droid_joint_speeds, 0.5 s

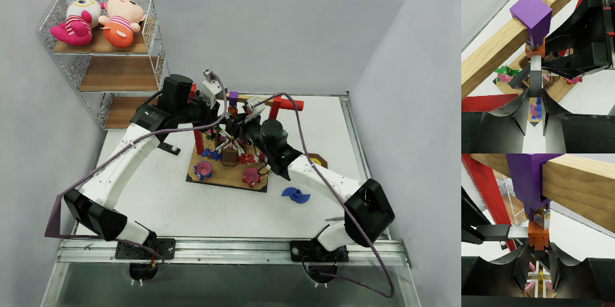R joints 40 87 59 26 2 2, 377 10 280, 79 61 -3, 61 -79 -1, 26. L joints -29 86 95 -42 20 13, 337 67 323, 53 -68 -51, -79 -61 -1, 17. Camera -160 31 953, 51 -2 -86, 1 -100 3

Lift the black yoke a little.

[0.00, 0.00, 0.00, 0.01, 0.00, -0.01, 1.00, 0.00, 0.00, 0.00, 0.00, 0.01, 0.00, 1.00]
